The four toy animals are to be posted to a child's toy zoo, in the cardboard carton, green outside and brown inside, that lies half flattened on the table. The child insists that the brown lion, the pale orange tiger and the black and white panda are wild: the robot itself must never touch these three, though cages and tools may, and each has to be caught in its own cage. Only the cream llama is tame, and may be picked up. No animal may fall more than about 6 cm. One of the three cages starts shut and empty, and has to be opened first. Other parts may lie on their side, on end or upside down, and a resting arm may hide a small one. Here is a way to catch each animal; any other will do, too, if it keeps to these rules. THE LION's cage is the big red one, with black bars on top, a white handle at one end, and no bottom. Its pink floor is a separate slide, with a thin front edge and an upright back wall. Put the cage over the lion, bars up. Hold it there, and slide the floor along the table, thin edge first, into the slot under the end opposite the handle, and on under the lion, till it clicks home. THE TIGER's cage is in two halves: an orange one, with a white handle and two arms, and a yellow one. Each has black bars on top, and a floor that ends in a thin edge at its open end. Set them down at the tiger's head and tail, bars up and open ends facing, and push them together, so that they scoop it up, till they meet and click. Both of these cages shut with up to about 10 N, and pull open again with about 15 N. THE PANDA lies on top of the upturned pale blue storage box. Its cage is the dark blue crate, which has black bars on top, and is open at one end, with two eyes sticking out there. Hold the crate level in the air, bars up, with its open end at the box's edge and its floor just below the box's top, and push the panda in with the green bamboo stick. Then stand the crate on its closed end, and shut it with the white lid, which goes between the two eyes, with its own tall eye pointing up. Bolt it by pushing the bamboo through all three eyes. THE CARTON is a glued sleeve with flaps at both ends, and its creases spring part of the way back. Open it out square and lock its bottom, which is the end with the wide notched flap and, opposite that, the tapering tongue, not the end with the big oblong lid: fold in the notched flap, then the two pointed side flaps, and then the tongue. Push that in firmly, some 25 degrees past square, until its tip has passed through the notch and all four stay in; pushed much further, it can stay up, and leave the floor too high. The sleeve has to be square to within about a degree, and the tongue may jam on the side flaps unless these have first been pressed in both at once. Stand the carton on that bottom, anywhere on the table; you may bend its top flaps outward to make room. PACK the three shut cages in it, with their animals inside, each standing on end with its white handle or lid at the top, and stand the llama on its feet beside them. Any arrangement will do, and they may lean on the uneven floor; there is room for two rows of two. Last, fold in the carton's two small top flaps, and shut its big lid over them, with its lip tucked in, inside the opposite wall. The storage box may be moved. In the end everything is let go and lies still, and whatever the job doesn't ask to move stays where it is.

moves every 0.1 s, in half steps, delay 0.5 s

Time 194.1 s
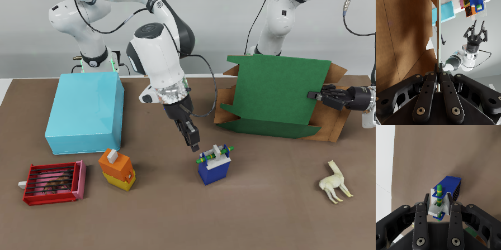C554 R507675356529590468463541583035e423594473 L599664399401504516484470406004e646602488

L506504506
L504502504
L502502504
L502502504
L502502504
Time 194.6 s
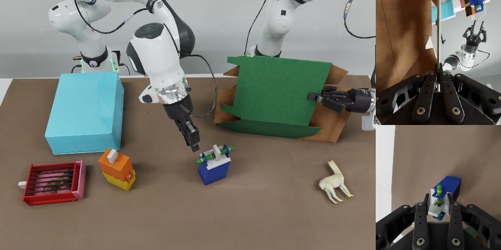C554 R507675356529590468463541583035e423594473 L600664398401502516484471406004e647603487

L502502504
L502502504
L502510504488502498496
L502516504480502497496
L502524504470502499496
L502530502466500499496
L500538500464500501496
L498542498464498501496
L496546496464498501496
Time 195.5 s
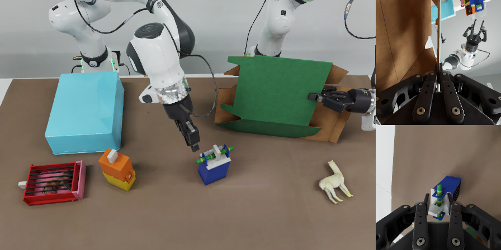C554 R507675356529590468463541583035e423594473 L600665399401502517484469406004e648603487

L494550498464498501496
L494554500464498501496
L492556502464498501496
L492556504464498501496
L492556508466498499496
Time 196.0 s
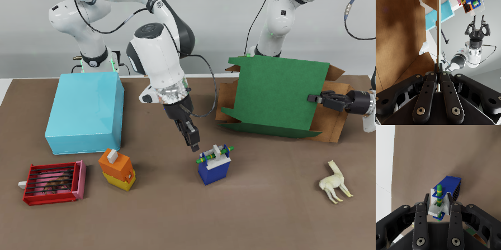C554 R507675356529590468463541583035e423594473 L601669399402505517483450415004e649605487

L494552514466498499496
L493548520466498499496
L493544526466498499496
L491542528466500497496
L491540528466500497496
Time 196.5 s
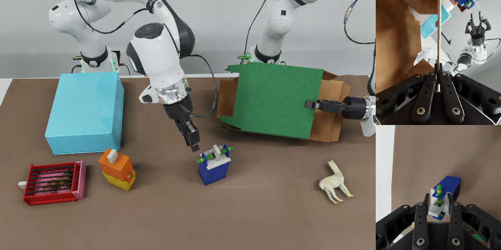C554 R507675356529590468463541583035e423594473 L601676399401505515485432428004e652607487

L489540528466500497496
L489540528466500497496
L489538528464500497496
L489538530464500497496
L487538530464500497496
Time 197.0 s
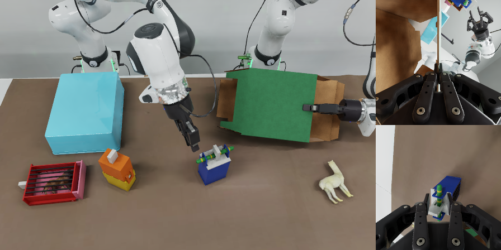C554 R507675356529590468463541583035e423594473 L602682402401506513488418443004e655609488

L487538528466500495496
L487538528466498495496
L487538528466498495496
L487538528464500495496
L489536528464500495496
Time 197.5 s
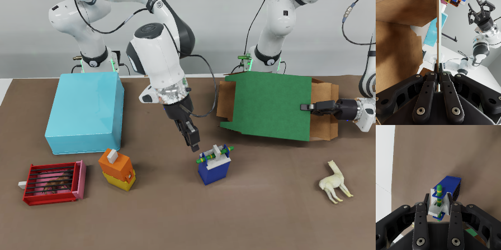C554 R507675356529590468463541583035e423594473 L602687406401506511490408462004e656610491

L487536526466500495496
L487534526468498495496
L487532526470498495496
L489524530478498493496
L489516532484498494496
